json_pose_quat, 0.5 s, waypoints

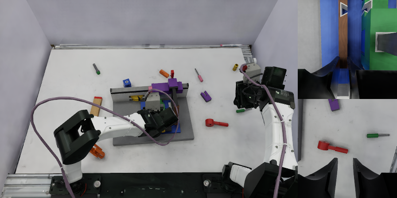R 279 -349 200, 63 13 -77, 20 -98 -1, 26. L 255 0 63, 71 5 -71, 6 -100 -1, 13. Camera -168 9 954, 52 0 -86, -1 -100 0
{"right": {"position": [0.279, -0.349, 0.200], "rotation": [0.038, -0.936, -0.093, -0.338], "gripper": 0.026}, "left": {"position": [0.255, 0.000, 0.063], "rotation": [0.015, -0.923, -0.027, -0.382], "gripper": 0.013}}

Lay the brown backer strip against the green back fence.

{"right": {"gripper": 0.027}, "left": {"position": [0.253, 0.001, 0.056], "rotation": [0.016, -0.922, -0.028, -0.385], "gripper": 0.000}}
